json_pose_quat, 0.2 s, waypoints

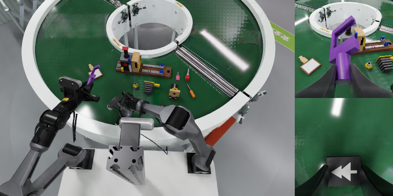R 222 86 13, 8 11 -99, 85 -53 1, 41. L 253 223 281, 89 -26 -37, -27 -96 1, 18. Camera -145 -39 921, 47 1 -88, 4 -100 1
{"right": {"position": [0.222, 0.086, 0.013], "rotation": [0.031, -0.873, -0.482, -0.062], "gripper": 0.041}, "left": {"position": [0.253, 0.223, 0.281], "rotation": [0.082, 0.821, -0.109, 0.554], "gripper": 0.018}}

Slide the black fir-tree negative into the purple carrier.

{"right": {"position": [0.222, 0.086, 0.037], "rotation": [0.032, -0.874, -0.481, -0.060], "gripper": 0.000}, "left": {"position": [0.253, 0.222, 0.282], "rotation": [0.081, 0.820, -0.109, 0.556], "gripper": 0.000}}
